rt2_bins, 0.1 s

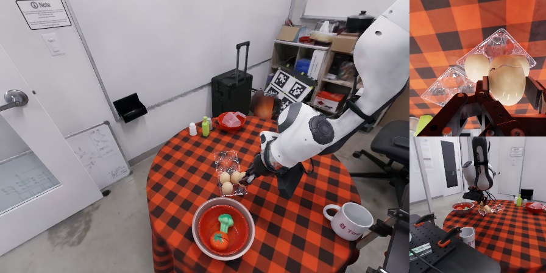R 604 54 114, 49 7 -87, -13 99 0, 43. Camera 366 445 674, 59 -51 -63, -69 -73 -5

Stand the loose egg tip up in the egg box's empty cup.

0 131 129 122 129 127 129 245
